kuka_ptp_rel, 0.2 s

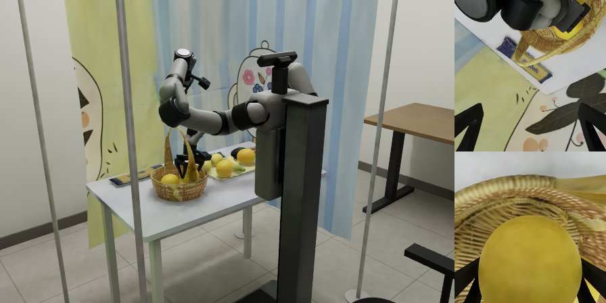R joints -48 2 -69 -81 -36 -34 -73, 319 185 87, -19 20 -96, -16 96 23, 76. L joints 25 106 94 -133 36 -4 -98, 360 190 421, 33 -1 -95, -64 73 -23, 89. Camera -1107 1167 826, 72 -60 -34, -64 -77 0

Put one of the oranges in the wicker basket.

R: PTP_REL {A1 1.87, A2 -1.46, A3 -0.77, A4 2.42, A5 -2.70, A6 -0.30, A7 1.59}
R: GRIP(69.4)
